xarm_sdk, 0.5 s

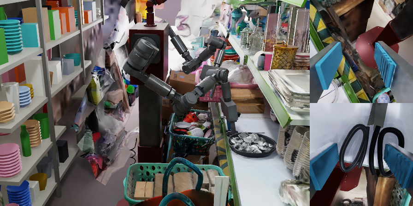R 426 -157 24, 20 4 -98, 23 -97 1, 57. L 298 38 144, -26 -46 -85, -88 48 1, 41. Base. Camera 251 -1893 792, -12 93 -34, 99 13 0
right.set_servo_cartesian([426.3, -157.3, 24.5, 179.7, -11.5, 13.2])
right.set_gripper_position(652)
left.set_servo_cartesian([298.4, 37.7, 144.0, 179.3, -31.8, -118.4])
left.set_gripper_position(471)
base.move(0.0, 0.0, 0.0)

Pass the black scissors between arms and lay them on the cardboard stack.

right.set_servo_cartesian([421.7, -146.7, 44.8, 179.6, -11.6, 13.2])
right.set_gripper_position(545)
left.set_servo_cartesian([298.4, 37.7, 143.8, 179.3, -31.8, -118.4])
left.set_gripper_position(460)
